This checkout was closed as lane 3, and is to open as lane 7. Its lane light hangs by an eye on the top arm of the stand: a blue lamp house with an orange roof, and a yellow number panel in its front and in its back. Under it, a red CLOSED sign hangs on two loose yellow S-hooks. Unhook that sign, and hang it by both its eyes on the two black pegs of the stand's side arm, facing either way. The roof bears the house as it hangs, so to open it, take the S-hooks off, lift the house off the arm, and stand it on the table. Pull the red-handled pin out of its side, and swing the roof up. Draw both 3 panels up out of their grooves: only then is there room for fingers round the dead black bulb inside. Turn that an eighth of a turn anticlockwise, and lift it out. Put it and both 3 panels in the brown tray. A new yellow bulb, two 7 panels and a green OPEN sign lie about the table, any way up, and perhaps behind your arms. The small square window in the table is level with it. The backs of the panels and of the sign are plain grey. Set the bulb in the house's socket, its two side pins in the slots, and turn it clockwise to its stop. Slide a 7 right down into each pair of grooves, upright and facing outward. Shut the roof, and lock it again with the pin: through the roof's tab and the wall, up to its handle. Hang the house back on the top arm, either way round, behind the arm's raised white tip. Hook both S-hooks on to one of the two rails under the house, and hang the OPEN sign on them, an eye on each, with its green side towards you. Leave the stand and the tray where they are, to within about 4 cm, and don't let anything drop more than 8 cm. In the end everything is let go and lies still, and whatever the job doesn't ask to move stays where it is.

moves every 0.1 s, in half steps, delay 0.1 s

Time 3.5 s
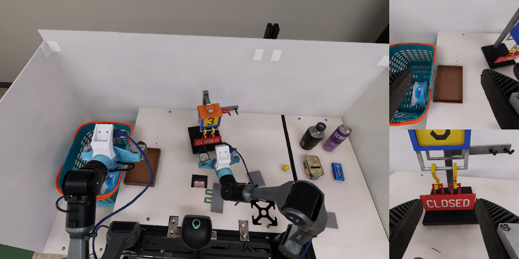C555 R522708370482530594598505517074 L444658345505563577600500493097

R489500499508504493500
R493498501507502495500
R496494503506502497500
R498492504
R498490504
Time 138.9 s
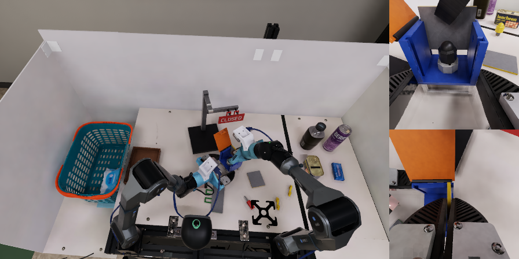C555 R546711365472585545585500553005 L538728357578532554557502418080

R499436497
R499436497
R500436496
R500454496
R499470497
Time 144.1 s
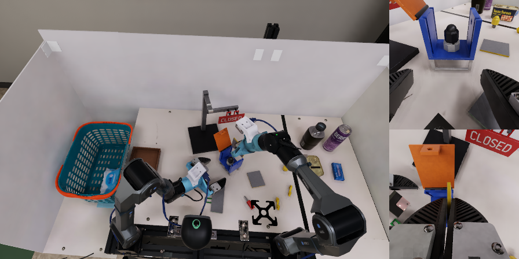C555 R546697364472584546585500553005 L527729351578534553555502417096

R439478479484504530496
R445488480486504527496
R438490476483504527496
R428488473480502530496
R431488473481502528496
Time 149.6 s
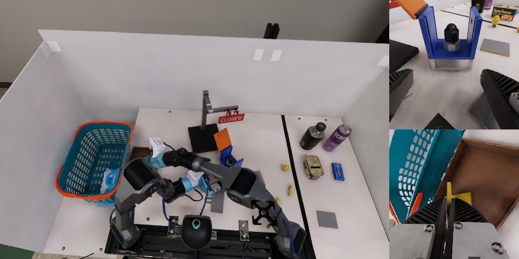C555 R443726357429567521569562537005 L527729351578534553555502417096

hold
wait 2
R502498501499500502514
R502498501499500502509
R501498503500500500505
R501498503
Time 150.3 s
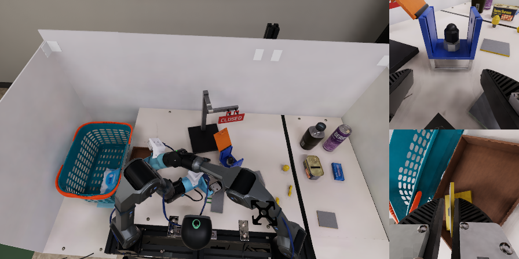C555 R443727356428567520569562537014 L527729351578534553555502417096

hold
R501498503
R512488499
R523478494
R532462490
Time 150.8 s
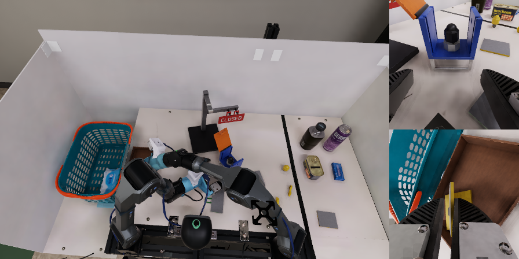C555 R444726356429567520569562537013 L527729351578534553555502417096

R534450491
R547432493502500496518
R561422491503498490518
R576434493507496483510
R584448495508496480500
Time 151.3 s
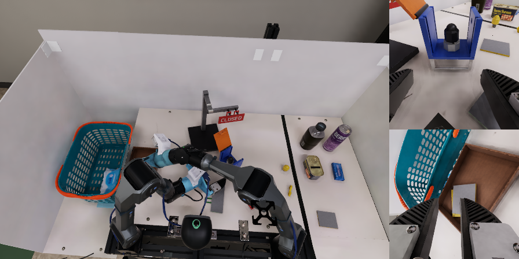C555 R451713354429567521569560539030 L527729351578534553555502417096

R588462496509496475500
R567480497504498480500
R568482500504500480500
R576480502507502479500
R589476502508502477500
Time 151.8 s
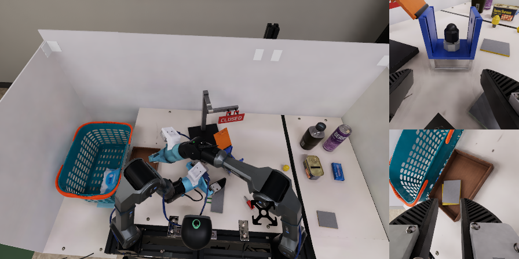C555 R465704353437574524575549544030 L527729351578534553555502417096

R571480503506502480500
R571480506506506480500
R579480505507508479500
R591478507508508477500
R573484507507506483500
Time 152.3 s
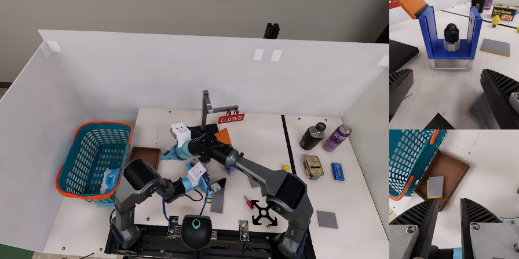C555 R479698354448580531581536546030 L527729351578534553555502417096

R574484505507508483500
R580484506506510480500
R591480507507512479500
R573486507505510482500
R576496511504510484500
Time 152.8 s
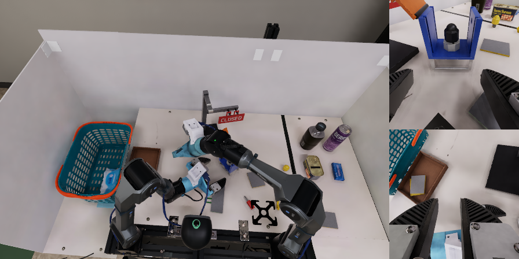C555 R493692356458582538587524544030 L527729351578534553555502417096

R584508517504512484500
R595512521503512481500
R597518522503512481500
R598522520502512483500
R597526517502510483500
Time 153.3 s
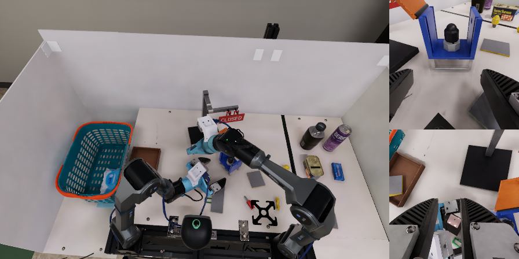C555 R509692359469584544592514538030 L527729351578534553555502417096

R593532517501508485500
R588536517500506487500
R586540518499506488500
R563530513500504491500
R557528507499504493500
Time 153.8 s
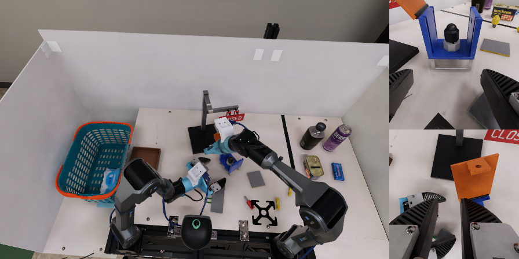C555 R527699362480587545595505532030 L527729351578534553555502417096

R554528506498504495500
R554530504497504494500
R546528502497504494500
R537522499497504496500
R525522500495504497500
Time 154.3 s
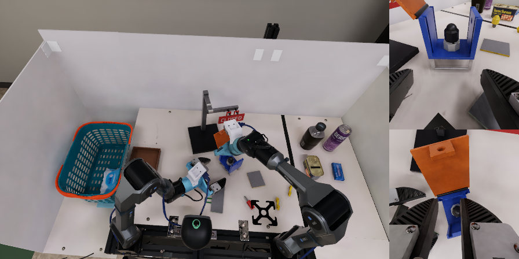C555 R537704363485589544595501530030 L527729351578534553555502417096

R516522499493504496500
R510522498490504497500
R508526497488504496500
R511528497487504495500
R512526495487504495500
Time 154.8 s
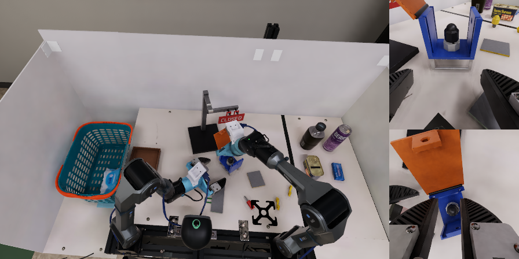C555 R540707363488590541596500528030 L527729351578534552555502417096

R511522497488504496500
R507516495490504497500
R506512497492502498500
R505510496494502499500
R505510496
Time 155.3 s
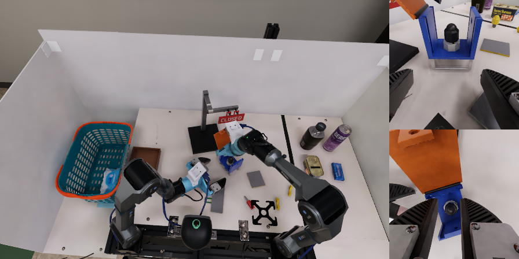C555 R540709363489592538596500527030 L527729351578534552555502417096

R505510496
R505508496
R505508496
R504504497
hold
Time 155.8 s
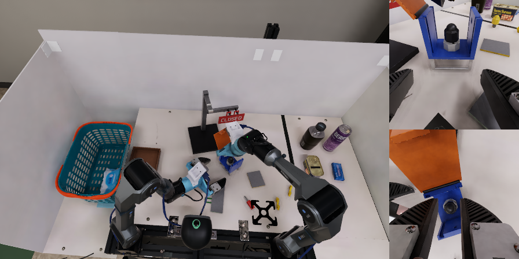C555 R541710363490593536597500526030 L527729351578534552555502417096

hold
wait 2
R499520497490502497500
R500536496482504495500
R500538496482504495500
R502534496488502496500
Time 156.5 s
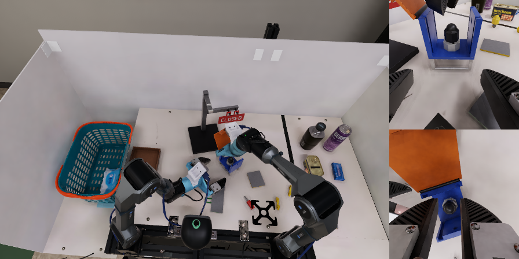C555 R541713363492595531597500525030 L527729351578534552555502417096

R501528498
R500526500
R500524500
R499524502
R499522502
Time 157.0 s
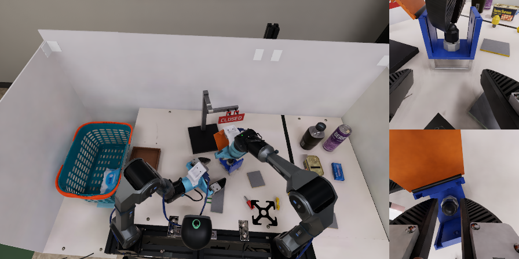C555 R541719362494596527597500524030 L527729351578534552555502417096

R499522502
R499522502
R499516502
R501510503
R501504503
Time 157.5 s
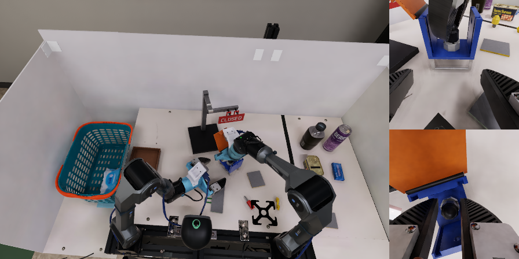C555 R541722362493596526597500525030 L527729351578534552555502417096

R501504503500500500469
R501504503500502500469
R501502503500502500477
R499502502500502500477
R501502503500500500477
hold
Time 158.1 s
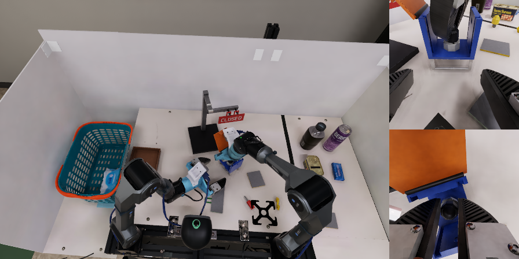C555 R541722362493596526597500525023 L527729351578534552555502417096

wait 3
R497504501500484500490
R498506499501468498490
R496506498501454498490
R496506495501448498490
R497506492499446497490
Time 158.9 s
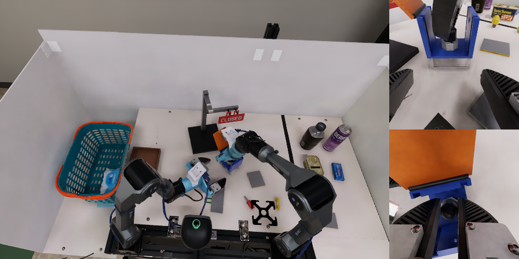C555 R541722363489596526592500540023 L527729351578534552555502417096

R498506490499446497490
R497506489499446497490
R498506487499446497490
R499506486496446498490
R497506485496446498490
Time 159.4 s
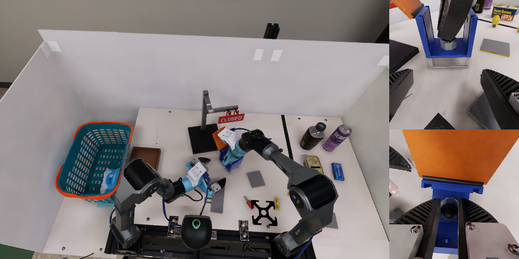C555 R540722364481596522572499570023 L527729351578534552555502417096

R499506486496464498490
R498506487496480498490
R499506488495492497490
R499506488494496499490
R499506488
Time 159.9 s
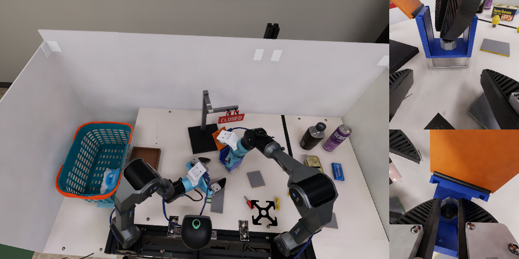C555 R540722363477596518558498582023 L527729351578534552555502417096

R499506488
R499506488
R499506488
R500506491
R499504493
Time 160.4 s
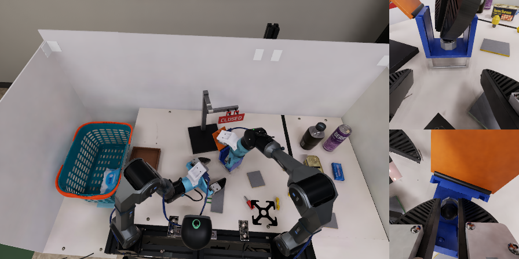C555 R540722363477596518557498582023 L527729351578534552555502417096

R499504493
R499504493
R499504493
R499504493
R499504493
R501504494
R500504496
R500504496
R500504496
R500504496
R502502496
R502502496
R502502496
R500502496
R502502496
R502502496
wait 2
R502494496
R500488496
R499478497
R501470503
R500460509
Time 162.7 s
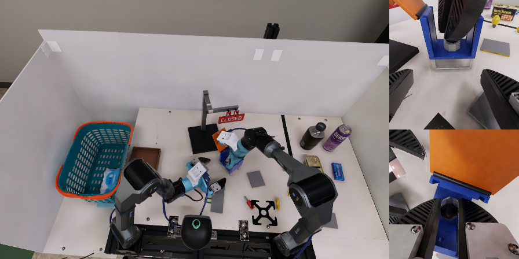C555 R541722361478597513556502583023 L527729351578534552555502417096

R498448517511500501490
R495450527514502503490
R495452536519502503490
R495456540520502504490
R495456540522500505490
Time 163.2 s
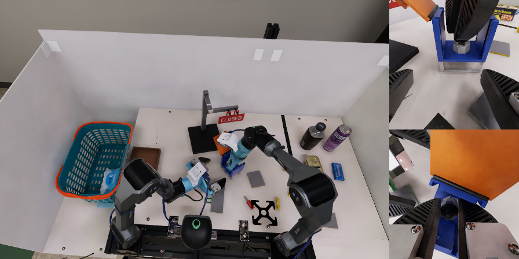C555 R541721357479598506557507582023 L527729351578534552555502417096

R495458540523500503490
R493458539523500503490
R495462536519500503490
R496472529516500504490
R497484519510500503490
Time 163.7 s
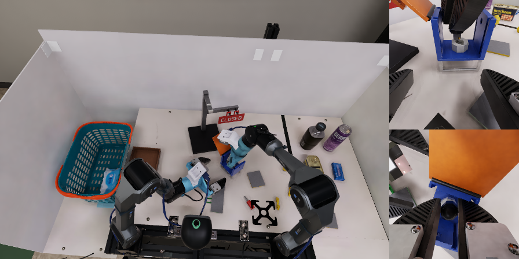C555 R541718360479597512557502582023 L527729351578534552555502417096

R497494510
R498498504
hold
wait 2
R504480493504494502490
R510462485507486504490
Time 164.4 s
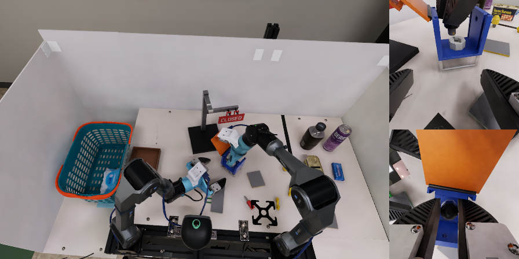C555 R541716362478596515556500583023 L527729351578534552555502417096

R508444484512490515490
R507438483516498526490
R482438482509506530490
R456434486506510528490
R422430481498514521490
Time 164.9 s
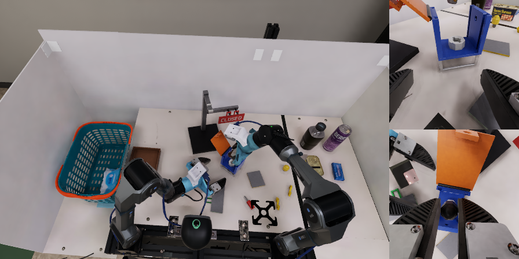C555 R540703361465590525554497584023 L527729351578534552555502417096

R398424475492518516490
R395436472489516512490
R411456476487516507490
R430478483487514502490
R430492495490514502490
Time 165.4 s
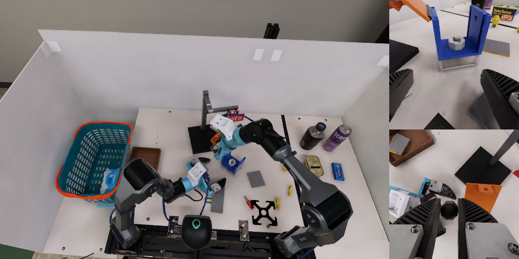C555 R521687358458586530563504578023 L527729351578534552555502417096

R426498504495512502490
R434502506495510502490
R437516521497508501490
R437528534503506499490
R432538543504504500490
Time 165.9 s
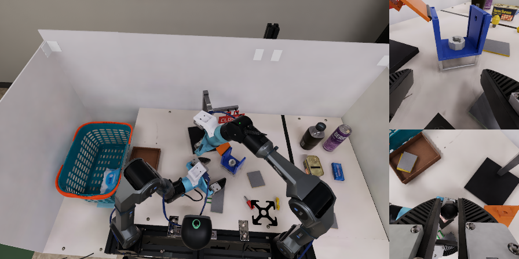C555 R506686360458585531568507573023 L527729351578534552555502417096

R447532536
R445532532504504500490
R440534532506504501490
R429538535506504501490
R445534527
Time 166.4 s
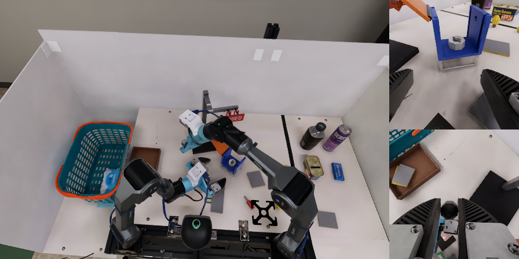C555 R494692368458583536569504572023 L527729351578534552555502417096

R444536525504500502490
R438538524505500503490
R426542524507500504490
R442536517505500503490
R442538512505500503490
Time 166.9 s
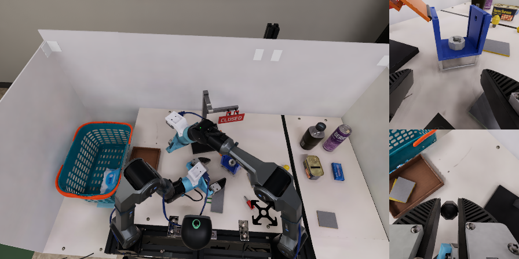C555 R481699373456581539569502572023 L527729351578534552555502417096

R436542514507500504490
R426546515506500505490
R443540510
R444542504505500503490
R438544501507498504490
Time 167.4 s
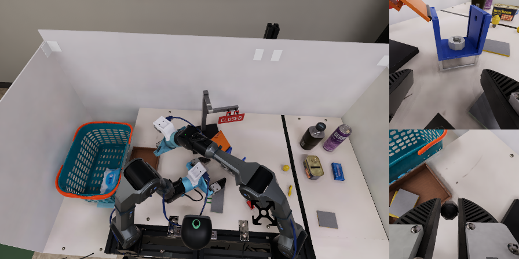C555 R468707375454578542569502573023 L527729351578534552555502417096

R427548502508498506490
R444540500504498505490
R447546497504498505490
R450548496504498505490
R447548497504498505490
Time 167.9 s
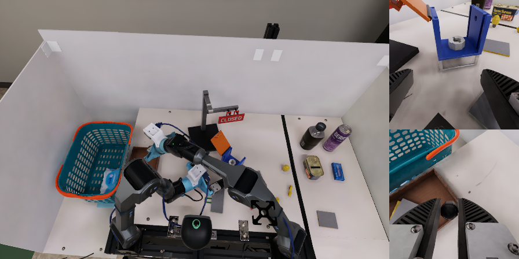C555 R456716375451575544567501574023 L527729351578534552555502417096

R458542494
R475540496
R488536498
R495534502
R497534501502500501490
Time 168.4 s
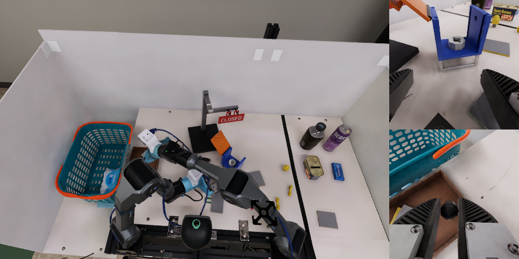C555 R450723375449573545567501574023 L527729351578534552555502417096

R499536497
R499532497
R499530497
R499528497
R500530496
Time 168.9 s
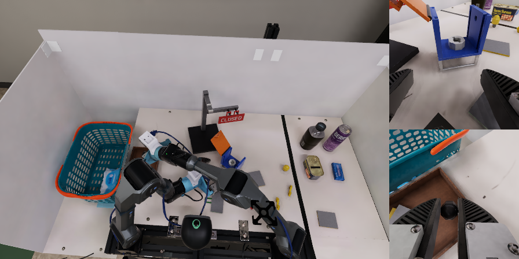C555 R449727375448572546567501574023 L527729351578534552555502417096

R500530496
R500524496
R501520494
R503516495
R502514496
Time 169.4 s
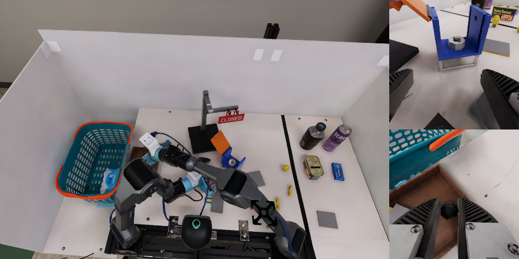C555 R449729375448572546567501574023 L527729351578534552555502417096

R500512496
R502510496
R500510496
R501508498
R501506498
hold
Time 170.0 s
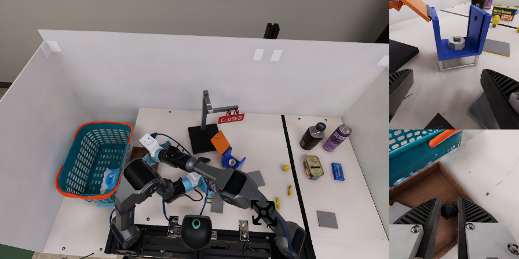C555 R450730374449573545567501574023 L527729351578534552555502417096

hold
hold
hold
R500498500500500500514
R500498500500500500509
R500498500500500500506
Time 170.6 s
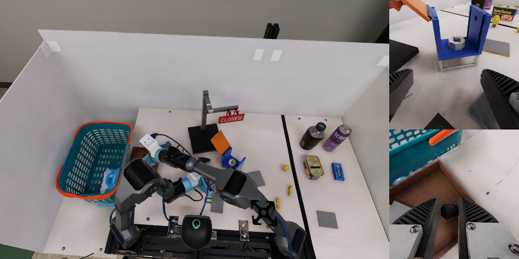C555 R450731374449573545567500574028 L527729351578534552555502417096

hold
hold
hold
R508476493
R517452484
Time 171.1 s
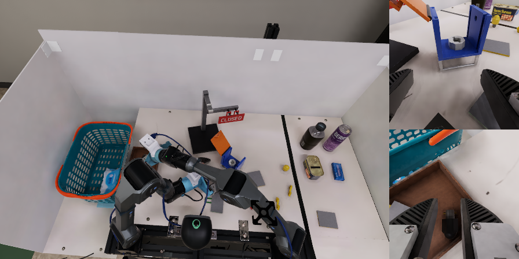C555 R450731374449573545567500574032 L527729351578534552555502417096

R538432484498504499506
R556422489496508498506
R573432495494512495500
R583448501492516494500
R591460507490518493500
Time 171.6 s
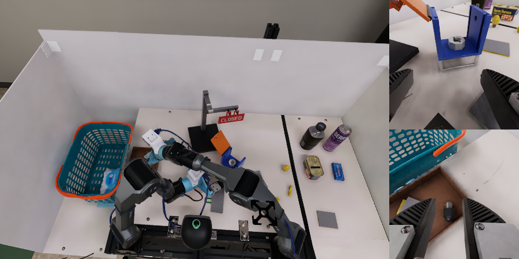C555 R456717371450573546569501573037 L527729351578534552555502417096

R572476509492516494500
R573478507492516494500
R580476502492516494500
R592470501491518491500
R572476504494514495500
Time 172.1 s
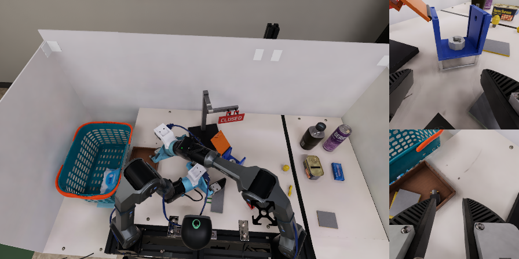C555 R470710371457577547575502566037 L527729351578534552555502417096

R574476501494514495500
R582478495492516494500
R592476492490520493500
R574482496492516494500
R576484493494516495500
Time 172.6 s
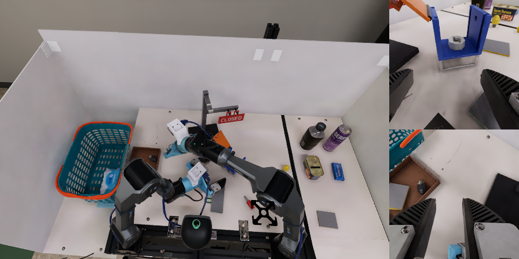C555 R484703370463579548582503558037 L527729351578534552555502417096

R583484489493516492500
R594482484491518491500
R575486490494516495500
R575488485494516495500
R582490482492518494500
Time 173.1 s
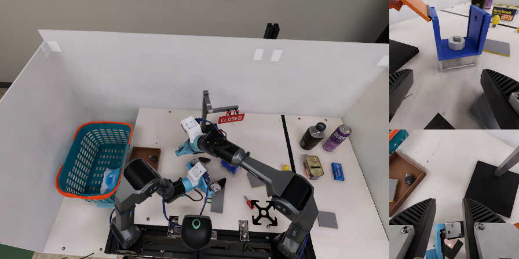C555 R497698367469582549587502550037 L527729351578534552555502417096

R594488477490520493500
R576492484492516494500
R576494481494516495500
R583496476492518494500
R595496471492520494500
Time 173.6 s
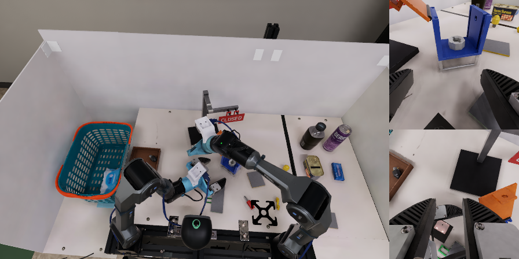C555 R511695363476584549591502541037 L527729351578534552555502417096

R574496480492516494500
R574508492492516494500
R583518501492518494500
R595524505491520491500
R598524499489520492500
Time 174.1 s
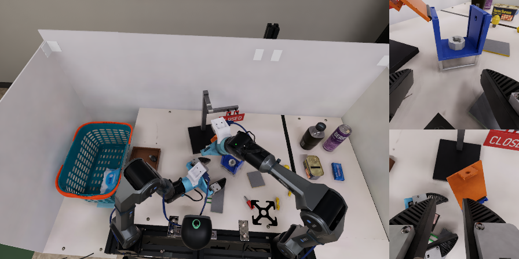C555 R525695361483586549595501530037 L527729351578534552555502417096

R598524495489520492500
R592524492489520494500
R592526485489520494500
R591526478487520495500
R583522476487518495500
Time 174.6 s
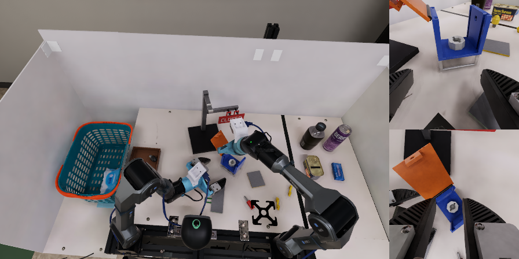C555 R543698361493588546599499517037 L527729351578534552555502417096

R583528485488518498500
R583536496488518498500
R587542503488518498500
R559530504491512500500
R556532505491512500500
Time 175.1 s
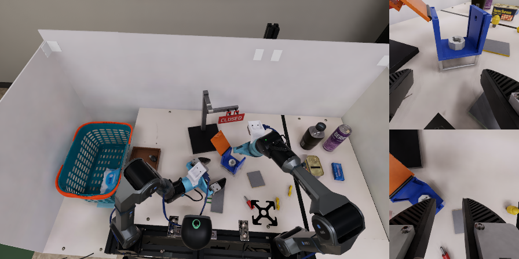C555 R560703359501591541600497504037 L527729351578534552555502417096

R563538504490514502500
R577546504488518501500
R559538499490514502500
R559538495490514502500
R565540493492516503500
